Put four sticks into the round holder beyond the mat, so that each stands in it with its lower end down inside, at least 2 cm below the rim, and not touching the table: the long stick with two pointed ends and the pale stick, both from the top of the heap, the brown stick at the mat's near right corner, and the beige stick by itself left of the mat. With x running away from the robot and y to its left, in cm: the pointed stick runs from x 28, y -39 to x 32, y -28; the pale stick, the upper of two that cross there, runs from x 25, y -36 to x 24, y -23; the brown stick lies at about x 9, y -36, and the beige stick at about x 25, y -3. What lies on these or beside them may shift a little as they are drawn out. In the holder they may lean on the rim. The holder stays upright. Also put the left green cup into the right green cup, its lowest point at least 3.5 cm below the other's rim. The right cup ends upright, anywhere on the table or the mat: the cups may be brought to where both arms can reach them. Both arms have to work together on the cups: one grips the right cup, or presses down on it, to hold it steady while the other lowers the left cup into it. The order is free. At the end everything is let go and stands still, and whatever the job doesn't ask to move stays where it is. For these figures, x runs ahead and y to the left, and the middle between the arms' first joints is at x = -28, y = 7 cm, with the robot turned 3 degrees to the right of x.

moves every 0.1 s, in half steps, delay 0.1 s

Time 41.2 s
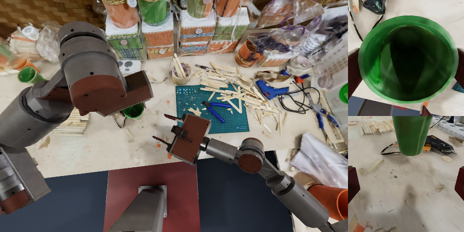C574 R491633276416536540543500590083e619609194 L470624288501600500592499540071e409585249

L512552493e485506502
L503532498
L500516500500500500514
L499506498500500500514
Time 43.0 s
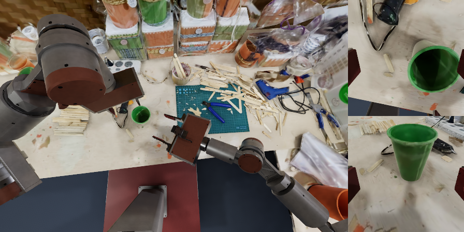C574 R491633276416536540543500590083e619609194 L459622292501600500592500538083e399585253

L380502544
L380502544500502500500
L378500545500504500500
L376500546
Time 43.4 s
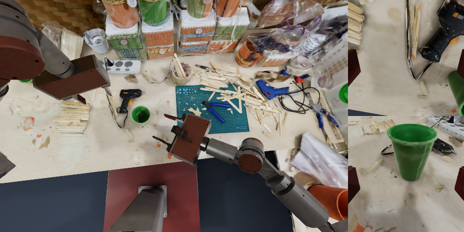C574 R491633276416536540543500590083e619609194 L433622301501600499594500535083e377585257

L380502544501504502500
L376502546
L380502544500502500500
L378500545500504500500
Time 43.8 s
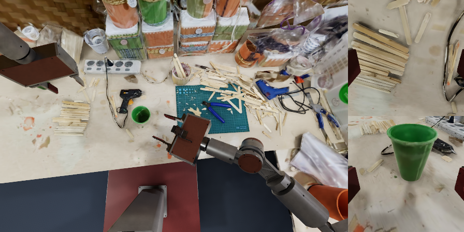C574 R491633276416536540543500590083e619609194 L407622311500600500595500532083e359583257

L377500543
L375500544500502500500e437482490
L378500545e444480491
L380502544500502500500
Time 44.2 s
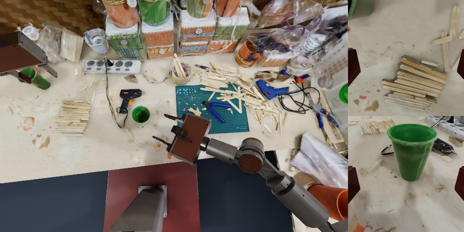C574 R491633276416536540543500590083e619609194 L381623320501600499596500529083e344578256

L401518536
L425532527
L461520513
L492504502
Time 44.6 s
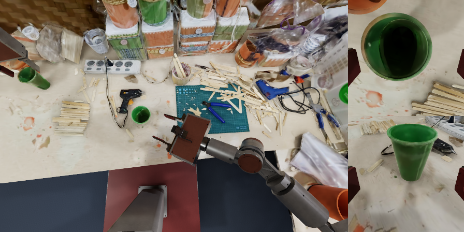C574 R491633276416536540543500590083e618609194 L362627327500600500596500528083e335574254

hold
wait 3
R480516514503500505500
R460534530507500512500
R449536532504500516500
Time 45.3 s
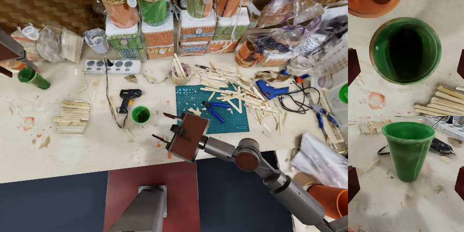C574 R489636279415533541543499590083e616609195 L361627327500600500596500528083e334574254

R449532532502500515500
R451524528501500509500 L498516497
R455514521 L496532493
R456510520 L497536495
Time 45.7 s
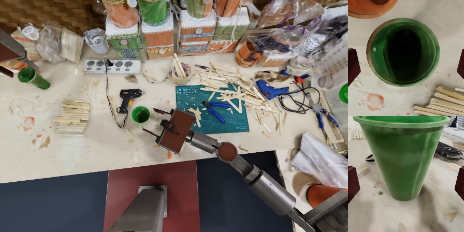C574 R479642285413525542544500590083e605614198 L362629327501600500596499528083e334575254

R458508519e450514510 L499532498
R475504512501500502495e468510500 L500516500500502500495
R492500502501500502495 L500504500500502500495
R500500500500500500490 L500500500500500500490
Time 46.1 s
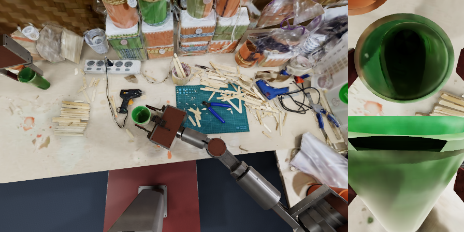C574 R472642289413524542543499590080e598616201 L362633327501600500596499528081e334577252

R500500500500500500490 L500500500500500500490
R500500500500500500490 L500500500500500500490
R500500500500500500490 L500500500500500500490
R500502500500500500490 L500500500500500500490
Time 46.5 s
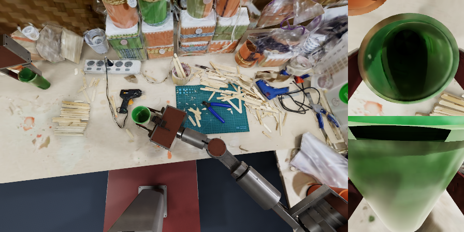C574 R472643288413524542543500590066e598616201 L362633327501600500596499528070e334577252

R500500500500500500490 L500500500500500500495
R500500500500500500490 L500500500500500500495
R500500500500500500490 L500500500500500500495
R500500500500500500490 L500500500500500500505
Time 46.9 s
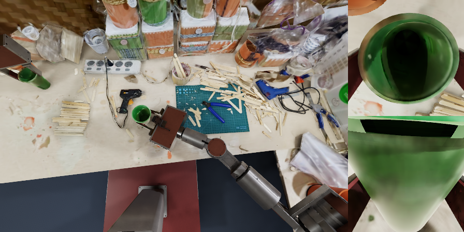C574 R472643288413524542543499590056e598616201 L362633327501600500596499528069e334577252

R500500500500500500495
R500500500500500500495
R500500500500500500495
R500500500500500500505
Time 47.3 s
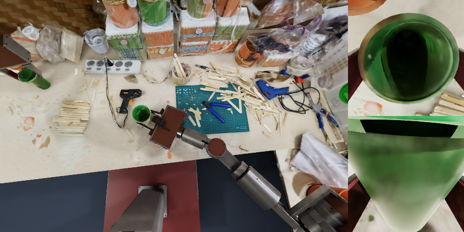C574 R472643288413524542543499590056e598616201 L362633327501600500596499528069e334576253

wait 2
L503460498
L507418496
L536400491
L561400481
L591434471500498500500
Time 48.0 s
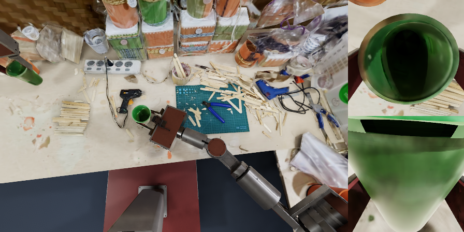C574 R472643288413524542543499590056e598616201 L366618325500600500596500528069e336573256

L610466462500496500500
L620484459500498500500
L621486458502498499500e590532508
L621488458500498500500e598532506
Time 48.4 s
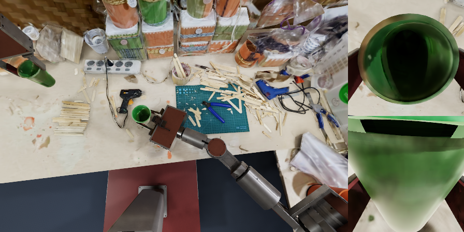C574 R472643288413524542543499590056e598616201 L389610317500600500595499531069e349575260

L620490456500496500500
L620488456
L621488458499498498500
L621488458499496498500
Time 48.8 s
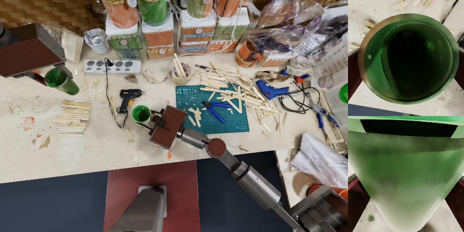C574 R472643288413524542543499590056e598616201 L414607308501600501594499534069e369579261

L619488457
L620488456500498500500
L621486458500496500500e576478507
L621486458e569470509
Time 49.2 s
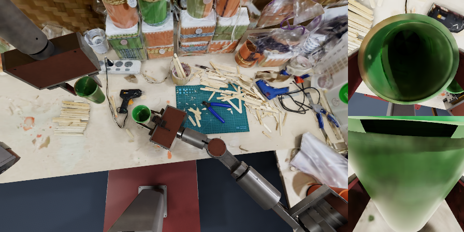C574 R472643288413524542543499590056e598616201 L440605299501600500593499537069e389579261

L620486459500498500500
L615496459500496500500
L605506463
L565534477e523494496
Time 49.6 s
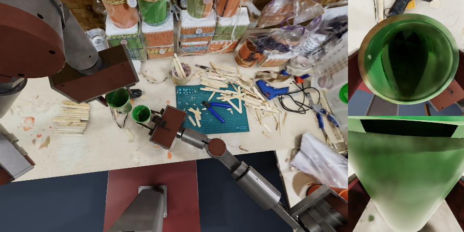C574 R472643288413524542543499590056e598616201 L464604290500600500592500540069e404574260

L531560487e490510499
L509564495
L503560498
L500552500
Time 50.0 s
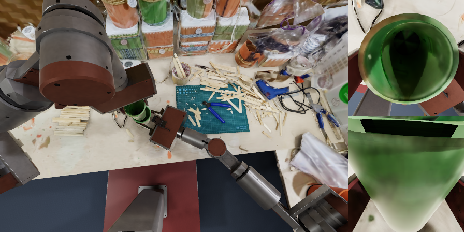C574 R472643288413524542543499590056e598616201 L472614287501600500592499540069e406576259

L501546497
L501538497
L503528498
L502514499500498500515
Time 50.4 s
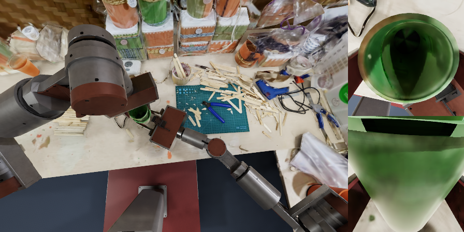C574 R472643288412524542543499590056e598616201 L473623287501600500592499540070e405579257

L499504498500498500515
L500502500500500500506
hold
hold
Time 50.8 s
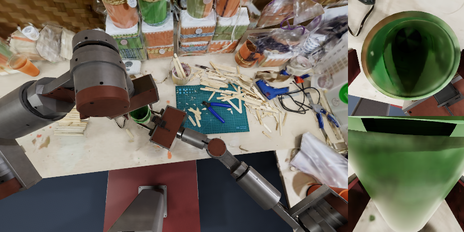C574 R472643288412524542543499590056e598616201 L473624287501600500591499540083e405580256

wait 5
R500500500500500500515 L497462499
R500500500500500500515 L495424499
R500500500500500500506 L459420501
L422428501
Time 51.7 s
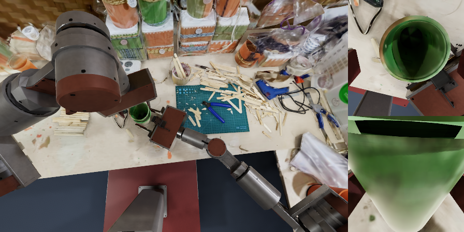C574 R472643288412524542543499590070e598616200 L470615287501600500592499540083e404578258

R523494487500500500507 L413448501
R547488478500500500507 L420464502
R562482471500500500508 L454484501
R567474468500500500506 L487496501e479492512
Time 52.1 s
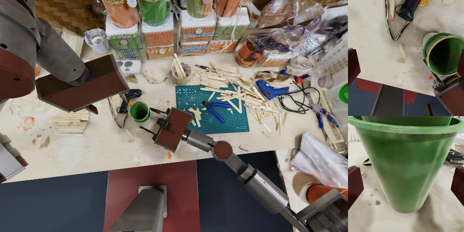C574 R478641285413524542543499590078e604614197 L454605287501600500592500540083e396578260

R572460465 Le484488512
R573446467
R566448471
R555456475e551474468
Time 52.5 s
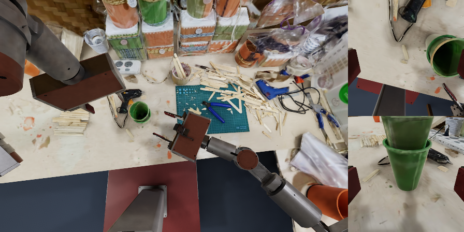C574 R492631278412524542543501590082e619609192 L453605287500600500591500540083e393577262

R530476488e521488476
R507498496
hold
hold
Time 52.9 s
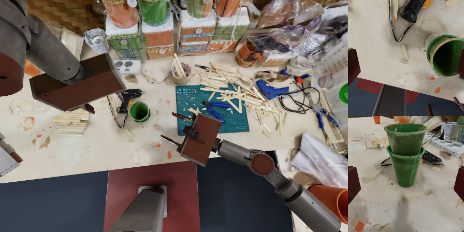C574 R498627276413524542544500590082e624606188 L453605287500600500591500540083e393577262

hold
hold
hold
hold
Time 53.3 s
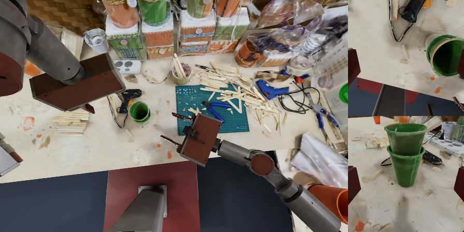C574 R498627276413524542544500590082e624606188 L453605287501600500591500540083e393577262

hold
hold
hold
hold
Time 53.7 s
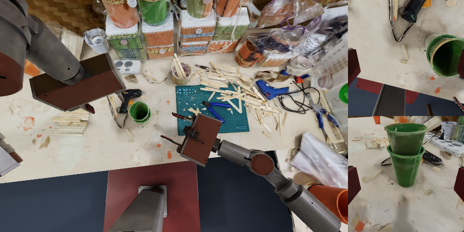C574 R498627276413524542544500590082e624606188 L453605287501600500591500540083e393577262

hold
hold
hold
hold
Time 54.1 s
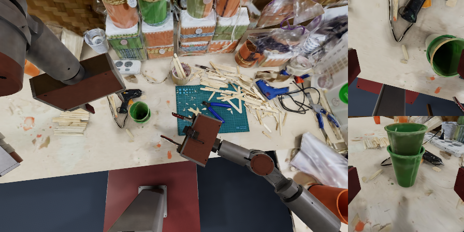C574 R498627276413524542544500590082e624606188 L453605287501600500591500540083e393577262

done
